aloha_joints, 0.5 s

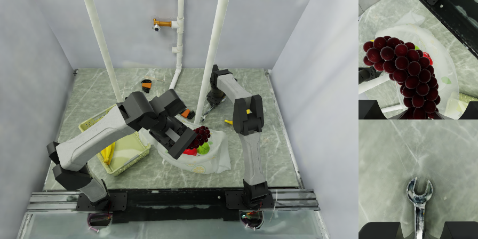R joints 14 138 118 -59 17 55, 475 -200 14, 23 -23 -94, -68 -73 1, 15. L joints -62 92 112 -86 3 73, 183 30 292, 14 -40 -91, -66 64 -39, 39. Camera -177 18 953, 52 -3 -86, -2 -100 3
[-1.080, 1.607, 1.962, -1.495, 0.061, 1.282, 0.52, 0.245, 2.414, 2.052, -1.035, 0.291, 0.968, 0.20]

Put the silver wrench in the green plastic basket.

[-1.098, 1.630, 1.779, -1.292, 0.097, 1.434, 0.38, 0.244, 2.410, 2.037, -1.023, 0.291, 0.967, 0.01]
